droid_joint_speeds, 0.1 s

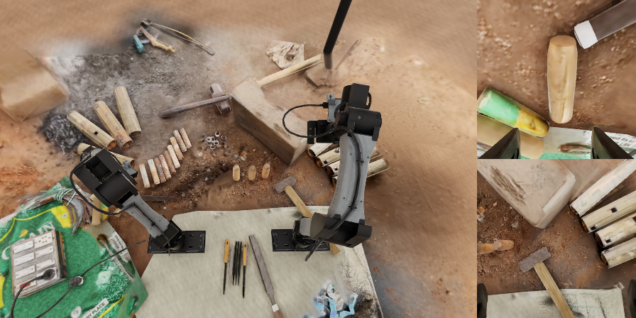R joints -13 76 98 -85 -5 -10, 268 -279 403, 45 -2 -89, -4 -100 0, 98. L joints 46 112 67 -49 -15 77, 193 492 99, -22 14 -97, -52 -85 0, 49. Camera -158 -1 1064, 46 0 -89, -2 -100 0

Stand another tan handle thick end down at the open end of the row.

[0.00, 0.00, 0.00, 0.00, 0.00, 0.00, 0.00, 0.00, 0.00, 0.01, -0.01, 0.00, 0.00, 0.51]
